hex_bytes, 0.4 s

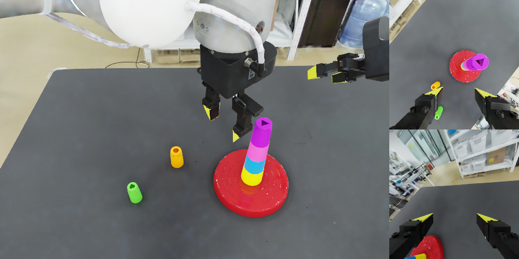R 289 403 513, -52 66 53, 85 40 34, 85. L 48 375 344, 3 100 3, 61 1 -80, 61. Camera 592, -2 75 66, 100 2 0

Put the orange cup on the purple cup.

800800800800800800000653432BC67FA7DD7FF445
